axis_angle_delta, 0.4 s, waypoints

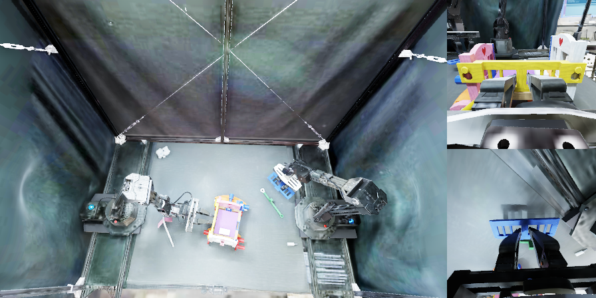R 158 -309 49, 0 1 -100, -76 -65 -1, 15. L -31 37 96, -18 -98 1, -98 18 0, 15. Camera -262 9 1215, 47 -1 -88, 2 -100 2

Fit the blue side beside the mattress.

right position: -1.1 8.0 8.0; rotation: 0.46 -0.33 0.83 27.3; gripper: 0.0
left position: 0.1 0.2 -0.2; rotation: 0.85 0.08 0.53 0.9; gripper: 0.0
